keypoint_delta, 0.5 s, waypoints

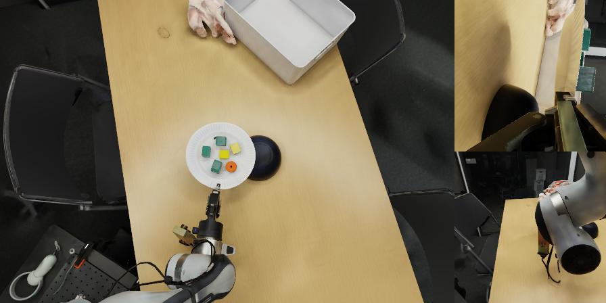R -35 965 95, 13 24 96, 0 -97 24, 2. Camera 1078, 0 98 22, 100 0 0

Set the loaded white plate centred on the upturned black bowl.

R587503512504499499505508497
